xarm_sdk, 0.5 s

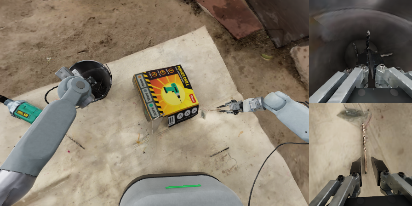R 408 -324 24, -1 51 -86, 99 11 6, 20. L 532 455 125, 38 17 -91, 66 -73 14, 5. Camera 298 201 852, 18 -12 -98, -2 -99 12
right.set_servo_cartesian([408.1, -324.2, 24.0, 176.3, -30.3, 98.2])
right.set_gripper_position(163)
left.set_servo_cartesian([532.3, 454.7, 125.0, 171.0, -22.9, 45.6])
left.set_gripper_position(41)

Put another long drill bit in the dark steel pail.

right.set_servo_cartesian([406.1, -325.9, 21.1, 176.6, -29.7, 98.0])
right.set_gripper_position(167)
left.set_servo_cartesian([530.5, 454.4, 116.9, 171.4, -22.6, 45.3])
left.set_gripper_position(0)
